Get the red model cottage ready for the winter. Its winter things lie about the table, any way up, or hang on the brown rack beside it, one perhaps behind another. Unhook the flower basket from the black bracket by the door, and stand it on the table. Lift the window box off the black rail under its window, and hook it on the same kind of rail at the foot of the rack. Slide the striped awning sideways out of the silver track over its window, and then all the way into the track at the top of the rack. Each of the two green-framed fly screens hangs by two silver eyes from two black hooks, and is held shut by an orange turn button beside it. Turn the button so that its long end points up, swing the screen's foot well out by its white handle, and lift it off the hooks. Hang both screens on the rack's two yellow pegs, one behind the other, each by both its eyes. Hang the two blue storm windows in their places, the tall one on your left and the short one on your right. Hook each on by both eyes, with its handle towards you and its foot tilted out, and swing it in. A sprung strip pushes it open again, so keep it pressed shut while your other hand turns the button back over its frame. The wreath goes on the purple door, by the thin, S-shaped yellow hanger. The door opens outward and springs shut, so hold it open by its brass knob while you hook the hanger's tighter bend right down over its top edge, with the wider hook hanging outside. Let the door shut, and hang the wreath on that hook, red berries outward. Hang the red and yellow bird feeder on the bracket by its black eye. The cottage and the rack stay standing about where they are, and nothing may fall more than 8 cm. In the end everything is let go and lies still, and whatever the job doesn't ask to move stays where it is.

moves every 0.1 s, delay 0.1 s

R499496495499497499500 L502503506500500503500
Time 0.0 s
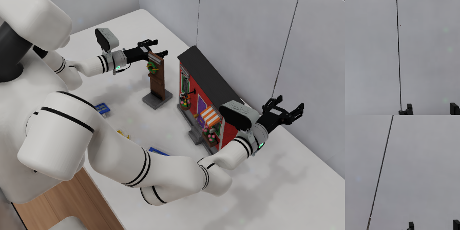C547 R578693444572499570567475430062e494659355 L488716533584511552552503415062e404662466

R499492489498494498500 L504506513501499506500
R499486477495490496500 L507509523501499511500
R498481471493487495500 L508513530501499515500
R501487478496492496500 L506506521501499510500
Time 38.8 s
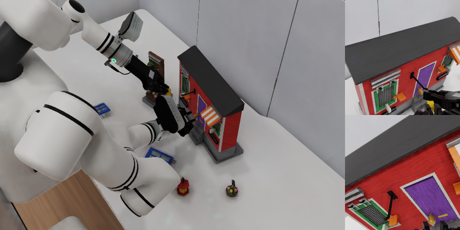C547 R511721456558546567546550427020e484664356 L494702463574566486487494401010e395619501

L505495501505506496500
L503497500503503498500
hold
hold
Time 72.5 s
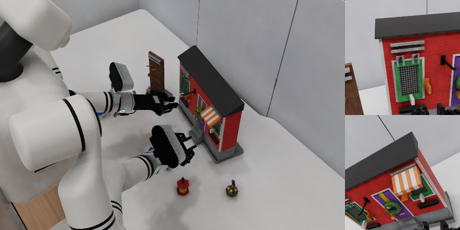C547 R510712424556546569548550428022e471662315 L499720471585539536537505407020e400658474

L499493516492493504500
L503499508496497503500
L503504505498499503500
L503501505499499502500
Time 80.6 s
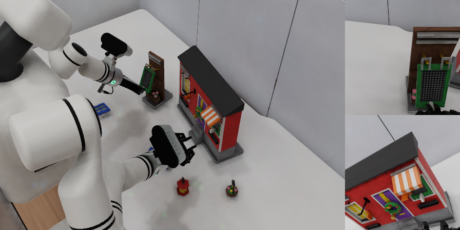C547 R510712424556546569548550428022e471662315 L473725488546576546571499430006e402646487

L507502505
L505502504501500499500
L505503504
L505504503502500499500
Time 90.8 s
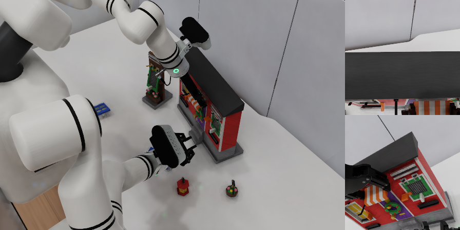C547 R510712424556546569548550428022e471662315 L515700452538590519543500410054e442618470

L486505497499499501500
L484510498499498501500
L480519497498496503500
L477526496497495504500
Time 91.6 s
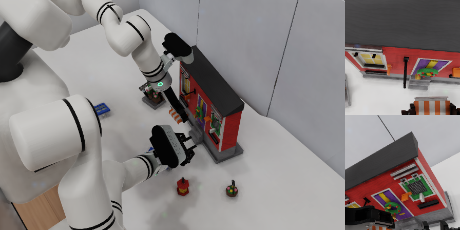C547 R510712424556546569548550428022e471662315 L501712449530594515552497415054e439625473

L482518506497495505500
L483516510498496506500e495501506
L480518517497495507500e494500508
L476521524498494508500
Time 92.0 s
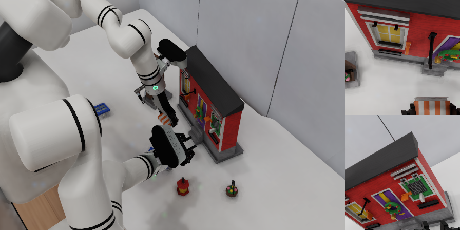C547 R510712424556546569548550428022e471662315 L493720452520597513558498419054e436627475

L483515516499495505500
L484514515498497504500
L481516520497498505500
L476519527498497506500
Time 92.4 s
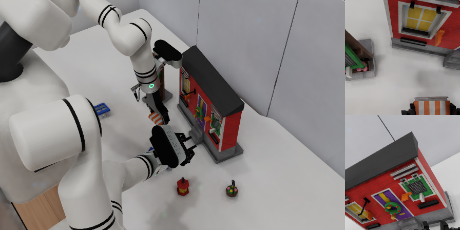C547 R510712424556546569548550428022e471662315 L486726459512599511562501421054e433629478

L483513517499498503500
L484513514498499502500
L484515514498501501500
L482515517498500502500
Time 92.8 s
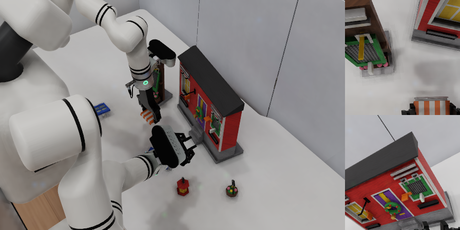C547 R510712424556546569548550428022e471662315 L479732466508599508563501422054e428631482

L485512513
L489510510
L493506505e498498503
L494505504499501501500e498497503
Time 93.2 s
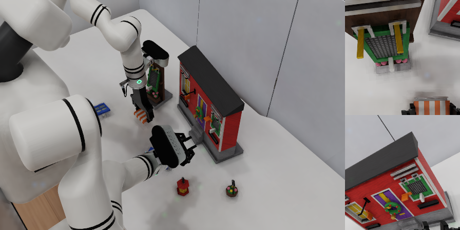C547 R510712424556546569548550428022e471662315 L474737471507600506563501422054e423633485

L495504504
L494505506
L493505505
L493505505500501500500
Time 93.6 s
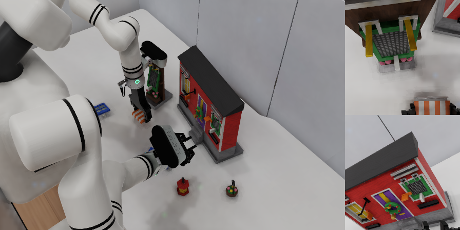C547 R510712424556546569548550428022e471662315 L472738472506600505562500421054e422633486

L494505505
L495505505
L497503503
L498501502
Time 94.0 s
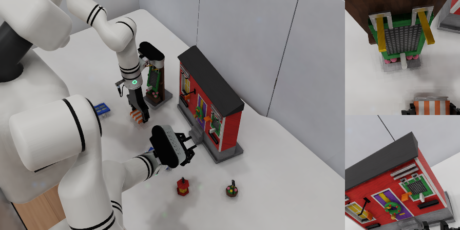C547 R510712424556546569548550428022e471662315 L470740473506600505561500421054e420633487

L499500502
L499501502
L499501501
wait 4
R500498494 L499504500499500500504
R499496487 L499508500
R499493475 L499511500
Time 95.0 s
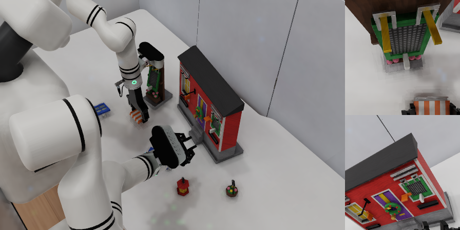C547 R510711423556545569548550428022e471661314 L470741474506600505561500421054e420634487

R498491467 L500511499
R499494473 L500507499
R499496478 L500505499
R498494479 L501505500
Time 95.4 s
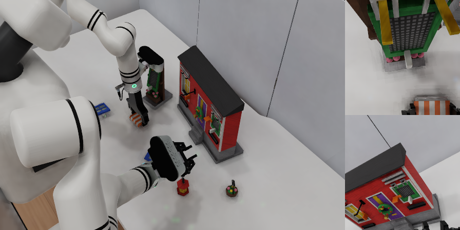C547 R510708412556545569548550428022e470655305 L470745474506600504561500421054e420636485

R499498485e490490487 L500503500501500500514
R499501494e492496494 L500501500501500500509
L500500499500501500507
hold
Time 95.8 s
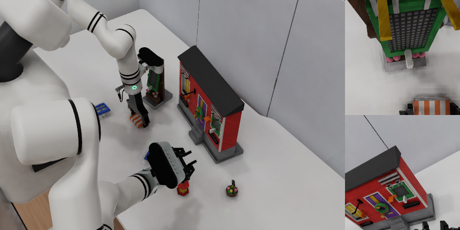C547 R509707408556546569548550428022e467652301 L470746474506600505561500421061e420636485

hold
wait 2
L500493500
L500487500
L505483496502502498500
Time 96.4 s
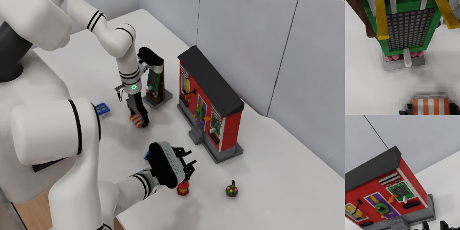C547 R509707408556546569548550428022e467652301 L470744473506600505561500421062e420636485

L509481491504505496500
L515482485507511494494
L518485485509514493494
L517487484510517493488
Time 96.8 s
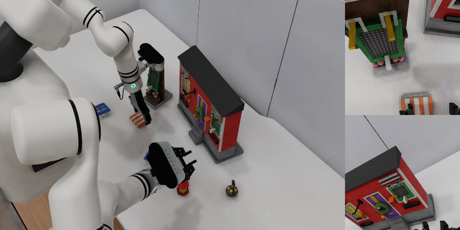C547 R509707408556546569548550428022e467652301 L474737469513599511553502415059e422632486

L514488486511517494488e515492493
L511490489511517495488e515492492
L511490491510518496488
L508491494510517496488
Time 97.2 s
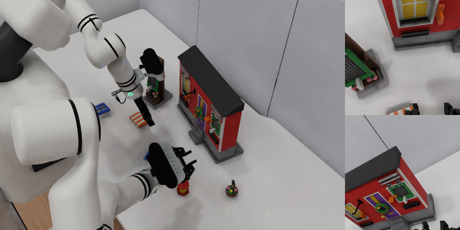C547 R509707408556546569548550428022e467652301 L480732464526594521530513405040e427630483

L507492495511517496488
L505494496511517497488
L506493497510517497488
L505493498510517496488
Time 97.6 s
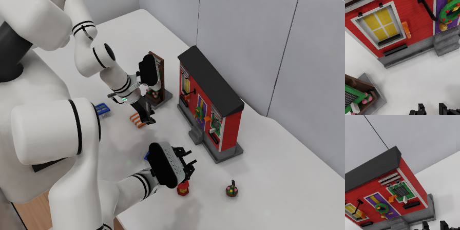C547 R509707408556546569548550428022e467652301 L482730462535590526510524404025e430629481

L505494498510517496490
L505495498510516497494
L506494499510516496500
L506494498510517496500
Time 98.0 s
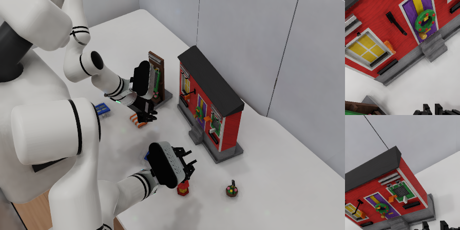C547 R509707408556546569548550428022e467652301 L484727462546584529489538408013e431629480

L506495498510517496500
L508494497510517495500
L509494497510516495500
L510494495511516494500
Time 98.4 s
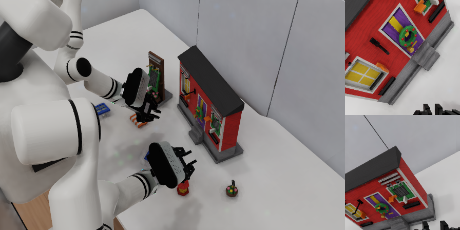C547 R509707408556546569548550428022e467652301 L487725461558576528471552420013e431630479

L512493494511516494500
Re495500499 L514492493511515493500
Re495500499 L516491494511514492500
L518491491511514492500
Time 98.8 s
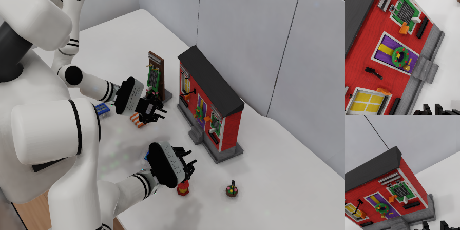C547 R509707408556546569548550428022e467652301 L493722458572565524460568439013e433632476

L520491491512514491500
L524489488513513490500
L525489486513512490500
L528488483513510489500
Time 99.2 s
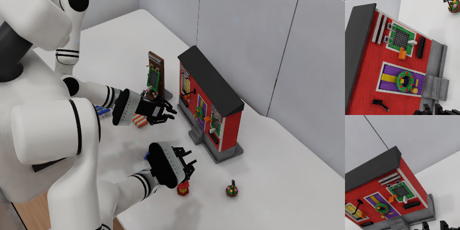C547 R509707408556546569548550428022e466652301 L502718454584550520460583460013e434635471

L527488484512509490500
L518492487507506494500
L515493491506504494500
L516493490507503494500
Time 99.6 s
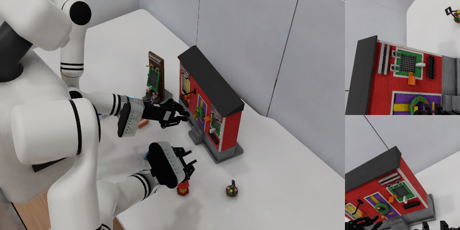C547 R509707408556546569548550428022e466652301 L510714449590539518466590473013e436639465

L514494490506503495500
L512495492505502496500
L510495494504502496500e495508497
L507496494503502497500e494508500
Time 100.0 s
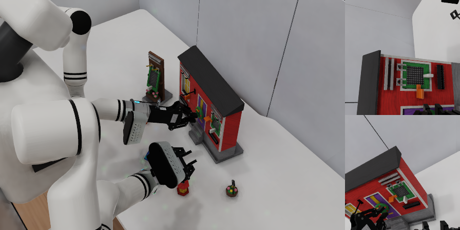C547 R509707408556546569548550428022e466652301 L515712446593531518472594482013e437641460

L505499497502501498500
L506498496502501498500
L506498495502501498500
L506498495502501498500
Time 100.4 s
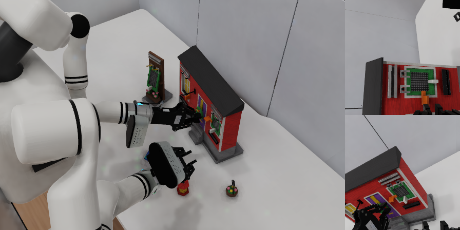C547 R509707408556546569548550428022e466652301 L517711445594528518475596486013e435644459

L504498496
L502499498e495504503
Le495504503
hold
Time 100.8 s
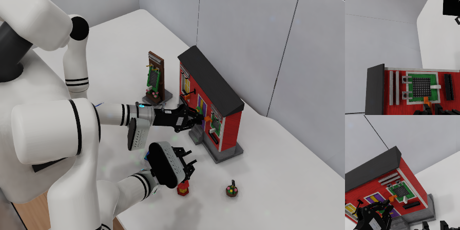C547 R509707408556546569548550428022e466652301 L519711443595526517476596488013e435645459

hold
hold
L505501501
L509502502
L511502501
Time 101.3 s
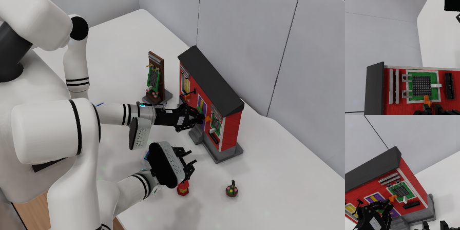C547 R509707408556546569548550428022e466652301 L520711444595526517476596488013e434645459

L510503501
L506502500
L502501499495498499495
L501500498490497498495e491507505
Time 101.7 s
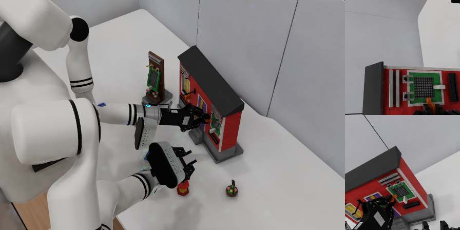C547 R509707408556546569548550428022e466652301 L523712445595526518476596486011e434646458

L500501498479495496500e488510508
L499501499469492494500
L499501499463490493500
L500500499458489493500
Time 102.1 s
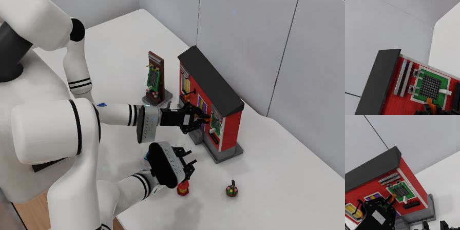C547 R509707408556546569548550428022e466652301 L523712445595525518486586451010e430649460

L500500499457489492500
L500500500457488492500
L500500500459488492500
L500500501460489493500
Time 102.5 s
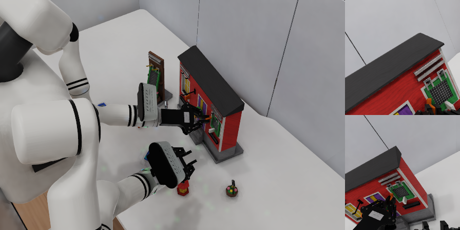C547 R509707408556546569548550428022e466652301 L523712444595526518507538408008e425653462

L500501501467491494500
L500501500474493495500
L500500501483495497500
L500500501490497498500
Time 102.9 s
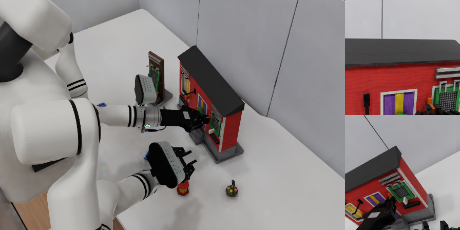C547 R509707408556546569548550428022e466652301 L523712444595526518520493402008e421655462

L500500500495499499500
hold
L500500500500500500507
L500500501500500500507
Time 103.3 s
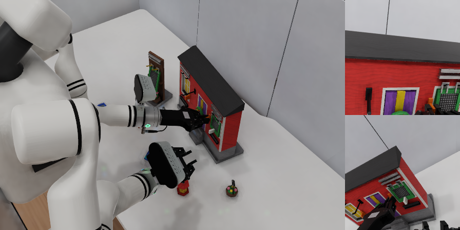C547 R509707408556546569548550428022e466652301 L523712444595526518522486403009e421656462

L500500500499500500505
hold
hold
hold
